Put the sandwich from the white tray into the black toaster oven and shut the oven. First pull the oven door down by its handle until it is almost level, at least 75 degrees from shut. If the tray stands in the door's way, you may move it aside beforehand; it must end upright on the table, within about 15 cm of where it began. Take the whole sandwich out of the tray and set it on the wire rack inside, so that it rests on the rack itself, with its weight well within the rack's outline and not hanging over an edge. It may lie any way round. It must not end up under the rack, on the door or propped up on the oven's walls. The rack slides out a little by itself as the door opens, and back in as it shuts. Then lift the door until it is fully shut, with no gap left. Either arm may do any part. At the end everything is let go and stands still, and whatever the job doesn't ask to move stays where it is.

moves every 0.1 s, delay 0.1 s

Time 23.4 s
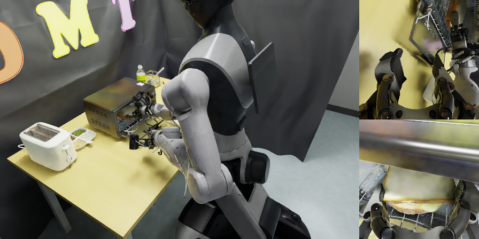C535 R425691547406519528528499596107e563668531 L452694488447550569502420560045e521644374

hold
hold
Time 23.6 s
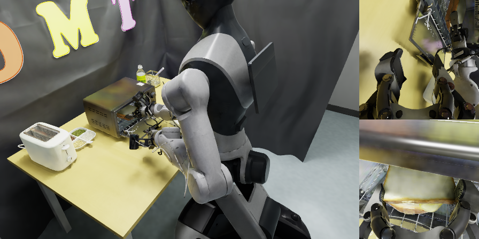C535 R425691547406519528528499596107e563668531 L452694488447550569502420560045e521644374

hold
R500500500500500500514
R500500500500500500514
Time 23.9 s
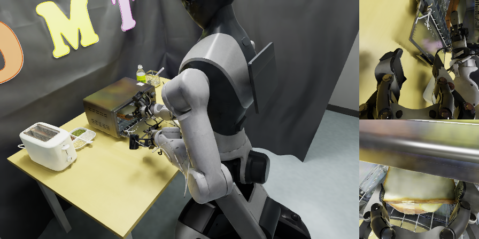C535 R425691547406519528528499596109e563668531 L452694488447550569502420560045e521644374

R500500500500500500511
hold
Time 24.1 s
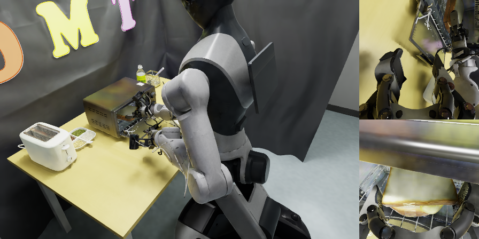C535 R425691547406519528528499596119e563668531 L452694488447550569502420560045e521644374

hold
hold
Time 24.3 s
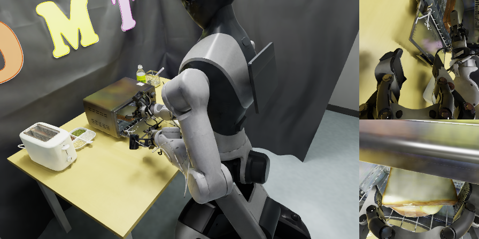C535 R425691547406519528528499596120e563668531 L452694488447550569502420560045e521644374

hold
R514498496
R528497492
R536498487
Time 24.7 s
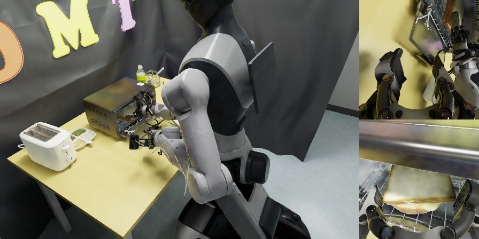C535 R426690546406518528529500596120e564668530 L452693488447550569502420560045e521644374

R535497485
R531496485
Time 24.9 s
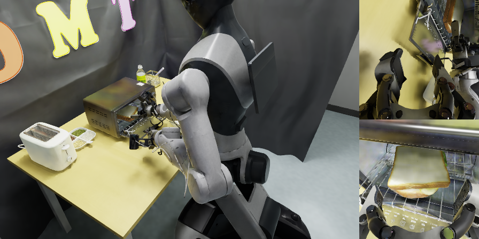C535 R435689544406518528529500596120e572668530 L452693488447550569502420560045e521644374

R519498491
R516499492
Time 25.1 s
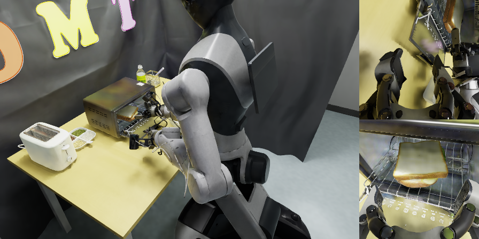C535 R440688541406518528529500596120e577668529 L452693488447550569502420560045e521644374

R516497493
R517499492
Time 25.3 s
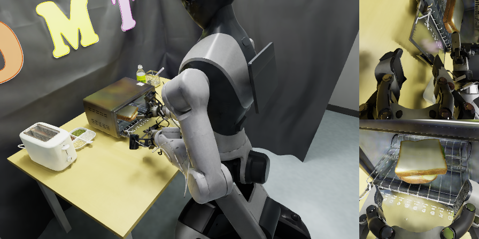C535 R443687540406518528529500596120e580667529 L452693488447550569502420560045e521644374

R514499494
R511499495
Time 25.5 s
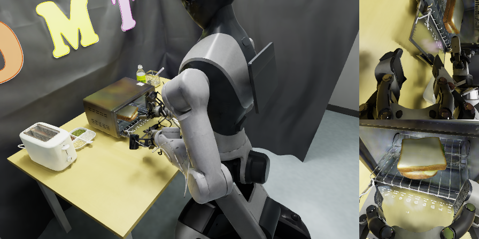C535 R446687539406518528529500596120e583667529 L452693488447550569502420560045e521644374

R509499495
R508499495
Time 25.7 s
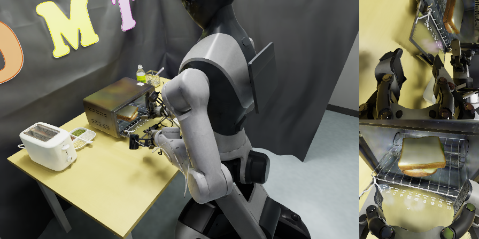C535 R447687538406518528529500596120e585666529 L452693488447550569502420560045e521644374

R508499496
R508499496
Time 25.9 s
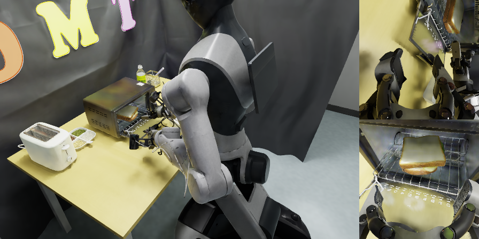C535 R449686538406518528529500596120e586666529 L452693488447550569502420560045e521644374

R508500496
R505500497
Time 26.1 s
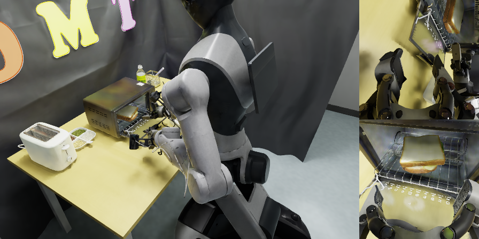C535 R450686537406518528529500596120e587666529 L452693488447550569502420560045e521644374

R502500498
hold
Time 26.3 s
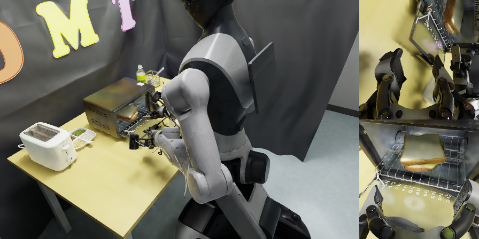C535 R451686537406519528528500596120e588666529 L452693488447550569502420560045e521644374

hold
R515497504501496501500 L502511507500500501479
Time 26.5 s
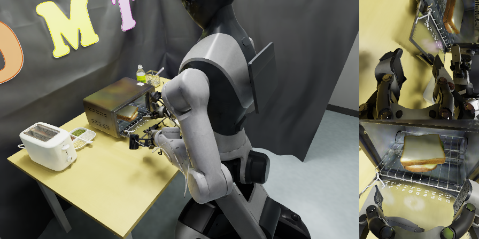C535 R451686537406519528528500596120e588665529 L452693488447550569502420560045e521644374

R528494509501491502500 L504522514501500501479
R533496513501491501500 L505526517501499500486
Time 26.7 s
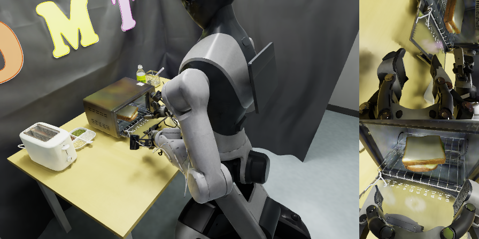C535 R454685537404517524524500597120e591664531 L453696489447549569503420559032e521645375

R534496514501491501500 L504525517501499501480
R535495513501490501500 L504525518501499501482
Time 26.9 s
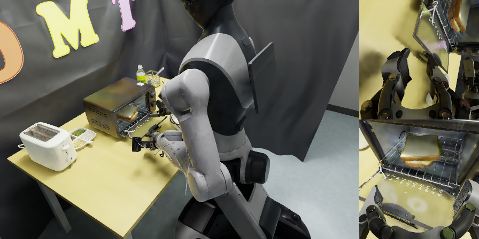C535 R460684539403516517518501598120e599660537 L453701493446548569503419559021e522648379

R533496514502491501500 L503524516501499500490
R532495515502490501500 L497517517501500500493
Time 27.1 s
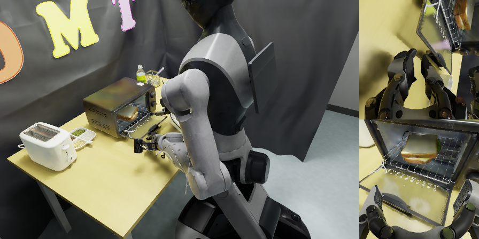C535 R465683541402515512512501599120e604657541 L454705495445548569503419558006e522650382

R532495517501489501500 L491513518500500501495
R527496517502492501500 L490508516
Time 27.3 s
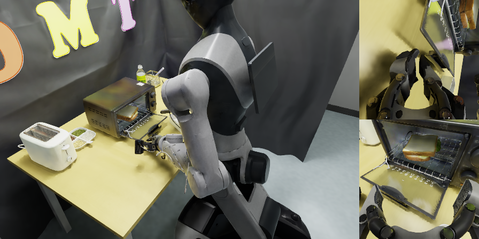C535 R471681543401513505505501600120e609651546 L454709498446548569503419558000e522652385

R522497521501492501500 L488505517
R520496526500490502500 L483504519e495511521
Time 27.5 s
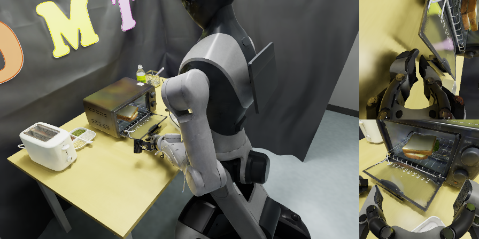C535 R476680547401511499499500600120e613645552 L452711501445547569503419558000e520654388

R516499526502493502500 L485502515e497509518
R513500527502493502500 L487492509
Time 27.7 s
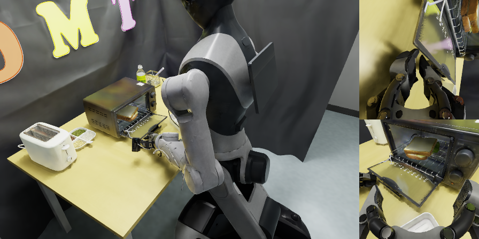C535 R480678551401509491491501600120e615640557 L449712505446547569504419558000e519656392

R513498530500492502500 L487480507
R510499530501494502500e499489513 L487476508
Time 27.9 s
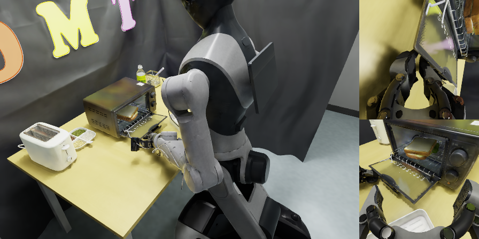C535 R483678557401506485485501599120e615636561 L448712506446549569502419559000e519657394

R510499529501493502500e497492511 L486469508505499504500
R512497532500492503500 L487465507506499505500
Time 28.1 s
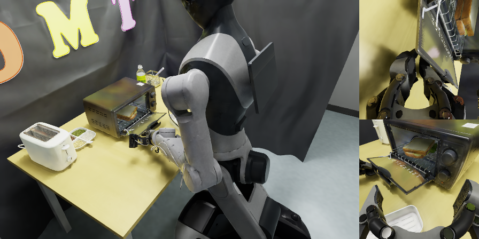C535 R485677562402504479479501598120e614634564 L446707508446547569503419558000e518658394

R509497532501495502500 L489469505506499505500
R509497531501494502500 L487471507506500505500
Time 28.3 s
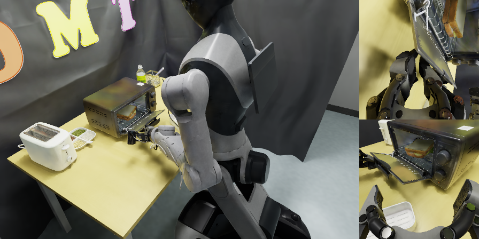C535 R488676568403502474474500597120e613633566 L444701509444543571505416555000e518658394

R511495532500492504500 L484470509506500506500
R509498530501494502500 L484473509505500506500
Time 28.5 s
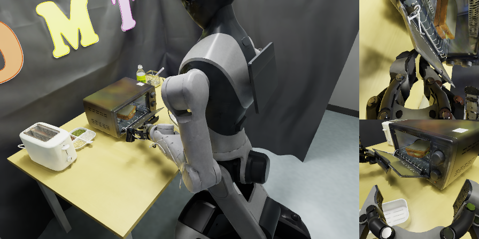C535 R490675573405499469469500595120e612632569 L442696510443539572508415552000e517658394

R503500516 L480476511506499506500
R500500504 L475475515508499507500e493507515
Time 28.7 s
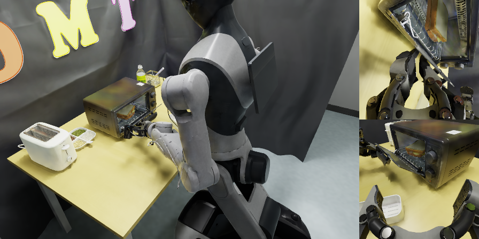C535 R491675578406498466466499594120e610632570 L439691512442534574511413549000e515659396

L479481512507499506500
L480485511505500505500
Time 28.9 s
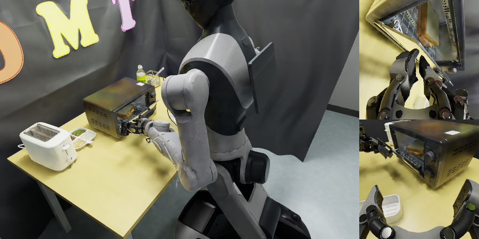C535 R491675579406499465465499594120e610631571 L434687515440528575515411544000e514660398

L479487512504500504500
L480487511504499503500
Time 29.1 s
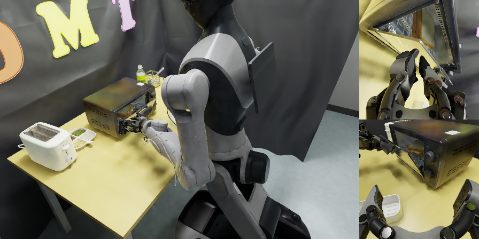C535 R491675579406499465465499594120e610631571 L431684517440524576517411542000e512660400

L483490510
L485493509
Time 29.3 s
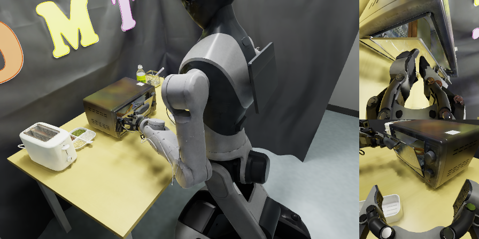C535 R491675579406499465465499594120e610631571 L428682519439521576518410540000e510661402

L486494508
L489496506
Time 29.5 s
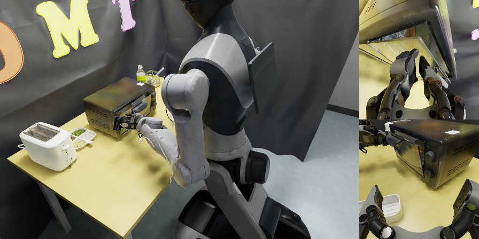C535 R491675579406499465465499594120e610631571 L426681520439521576519410539000e509662404

L491497505
L492498505
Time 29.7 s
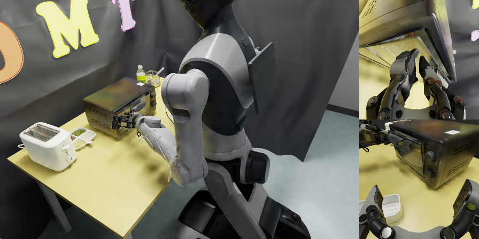C535 R491675579406499465465499594120e610631571 L423680522439521576519410539000e507662405

L493498505
L493499504
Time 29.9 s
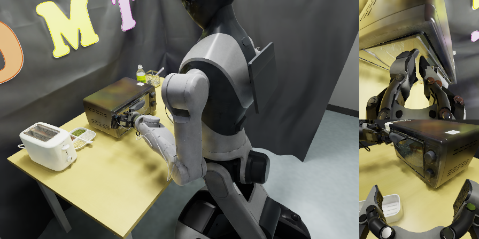C535 R491675579406499465465499594120e610631571 L422680523439520576519410539000e506663406

L493499504
L494499503
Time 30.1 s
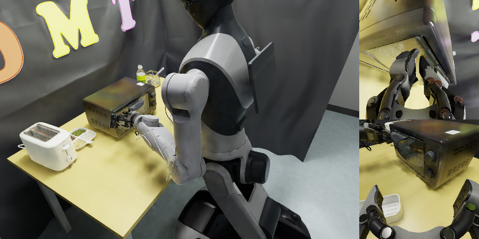C535 R491675579406499465465499594120e610631571 L421680523439520576519410539000e505663407

L496500502
L497499501
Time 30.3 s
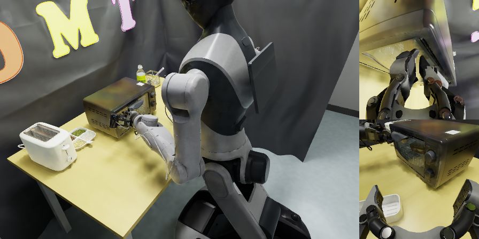C535 R491675579406499465465499594120e610631571 L420680524439521577519410539000e505663408

L497499501
L497499501
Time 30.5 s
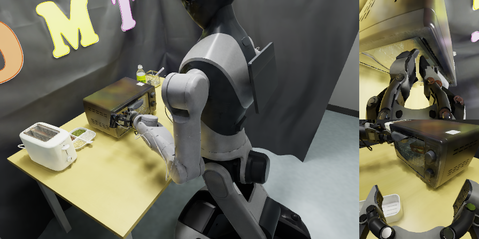C535 R491675579406499465465499594120e610631571 L420680524439521577519410539000e505663408

L497499501
L497499500
L497499500
L497499500
L508496491500500501524
L519494481500500501524
L518498484499500500518
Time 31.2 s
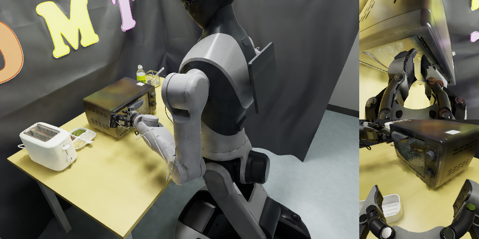C535 R491675579406499465465499594120e610631571 L421679523439520577519410539005e505663407

L518499486499500499528
L518497484500500500525
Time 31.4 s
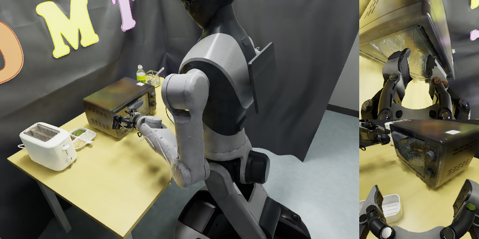C535 R491675579406499465465499594120e610631571 L426678518439520576519410539027e509661402

L519498484500500500516
L512499491
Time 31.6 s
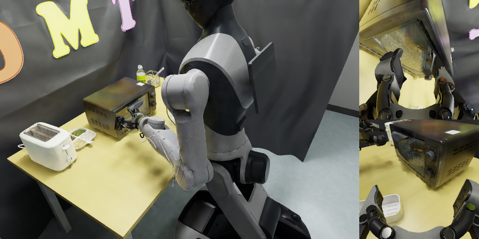C535 R491675579406499465465499594120e610631571 L429678515439520576519410539046e512660398

L510499493500500500525
L510498492500500500525
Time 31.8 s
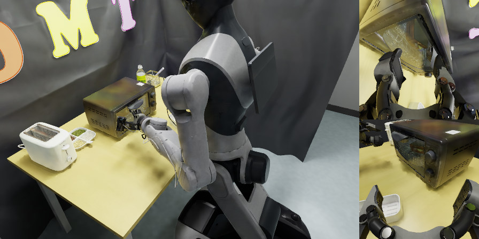C535 R491675579406499465465499594120e610631571 L431677513439520576519410539051e514659396

L510499492500500499516
L508499494e510496496
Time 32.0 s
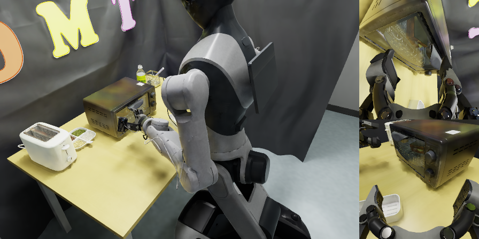C535 R491675579406499465465499594120e610631571 L433677512439520576519410539070e515658395

L506499495
L505499495
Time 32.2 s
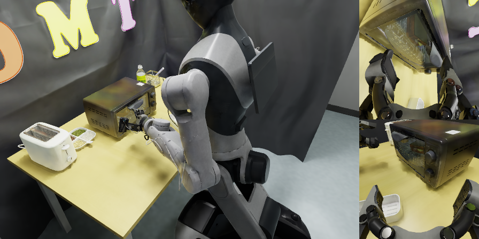C535 R491675579406499465465499594120e610631571 L435677511439521576519410539071e517657393

L505499495
L506499494
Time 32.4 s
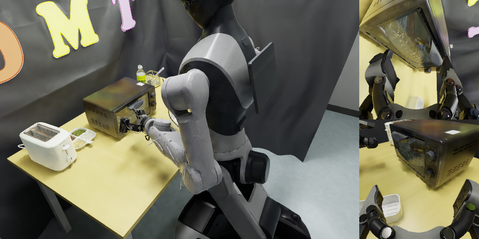C535 R491675579406499465465499594120e610631571 L435677510439521576518410539071e518657393

L504499496
L502499498
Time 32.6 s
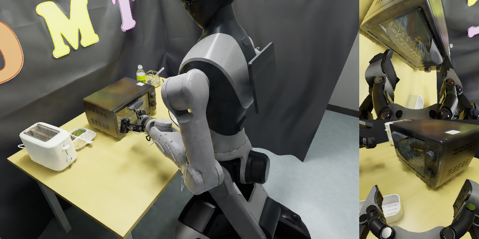C535 R491675579406499465465499594120e610631571 L436676509439521576518410539071e519656392

hold
hold
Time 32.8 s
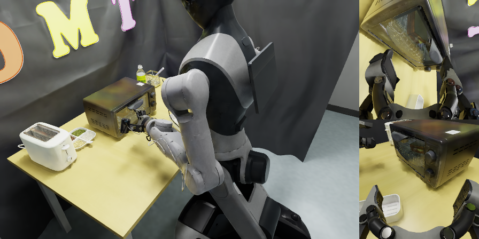C535 R491675579406499465465499594120e610631571 L437676509439521576518410539071e519656391

hold
hold
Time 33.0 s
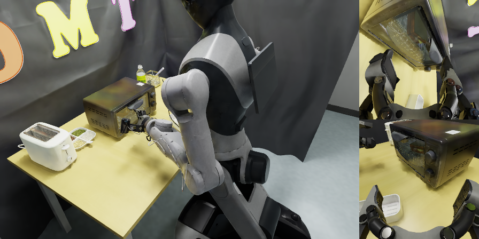C535 R491675579406499465465499594120e610631571 L437676508439521576518410539071e519656391

hold
hold
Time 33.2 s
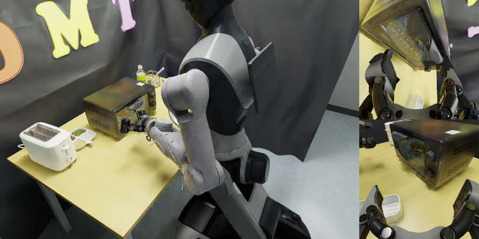C535 R491675579406499465465499594120e610631571 L437676508439521576518410539071e519656391

hold
hold
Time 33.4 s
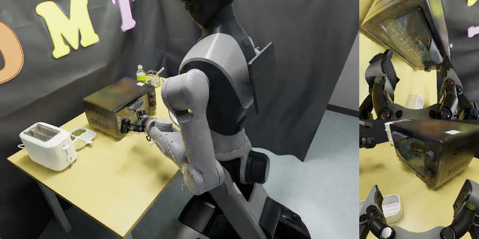C535 R491675579406499465465499594120e610631571 L437676508439521576518410539071e519656391

hold
hold
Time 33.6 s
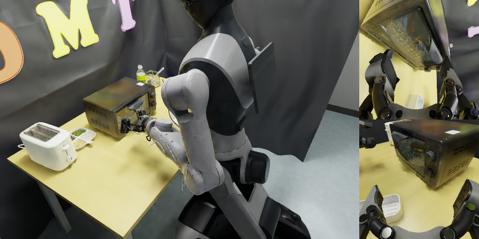C535 R491675579406499465465499594120e610631571 L437676508439521576518410539071e519656391

hold
hold
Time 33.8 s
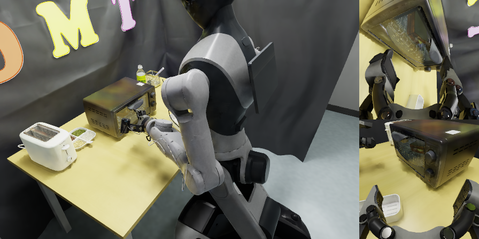C535 R491675579406499465465499594120e610631571 L437676508439521576518410539071e519656391

hold
